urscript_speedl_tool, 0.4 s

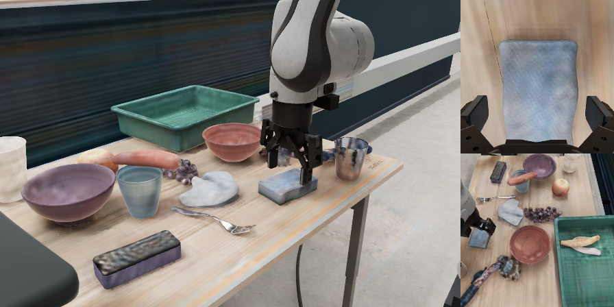R 115 368 757, 0 100 1, 60 1 -80, 85. Camera 409, 0 40 92, 100 0 0

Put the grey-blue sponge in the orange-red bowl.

speedl(in_tool([-0.001, 0.001, 0.023, 0.00, 0.00, 0.00]), a=5)
rq_move(0)
